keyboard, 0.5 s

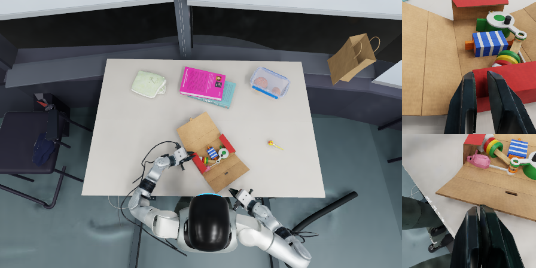R 149 998 77, -69 45 57, 64 0 77, 0. L -27 1021 251, 85 40 36, 39 0 -92, 11. Camera 1079, 1 94 33, 100 -1 0

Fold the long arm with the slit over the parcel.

R> a8 f40 w10 q1 L> r1 x1
